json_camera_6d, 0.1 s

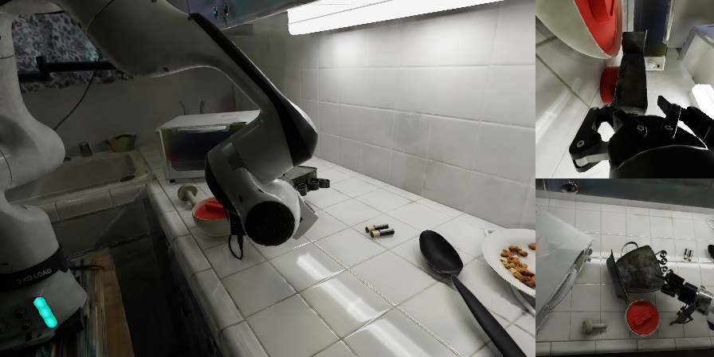R 26 10 759, 5 -16 99, -7 -99 -15, 88. Camera 381, -8 -93 -37
{"arm": {"position": [0.026, 0.010, 0.759], "rotation": [-0.997, 0.060, 0.057, -0.068, -0.986, -0.152], "gripper": 0.088}}

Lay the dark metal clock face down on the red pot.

{"arm": {"position": [0.031, 0.029, 0.767], "rotation": [-0.997, 0.064, 0.049, -0.069, -0.990, -0.120], "gripper": 0.088}}
